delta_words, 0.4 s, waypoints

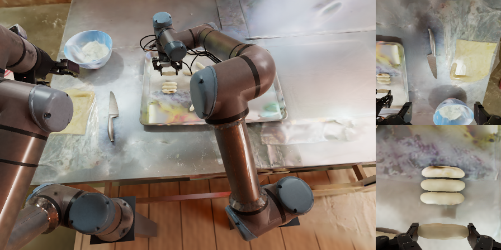R -108 882 765, 0 100 1, -100 0 -1, 72. L -390 522 450, -6 89 45, -100 -3 -7, 87. Camera 927, -1 88 47, 100 1 0

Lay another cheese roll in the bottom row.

R right 1 down 17 near 18 tipaway 0 close 39 L open 1
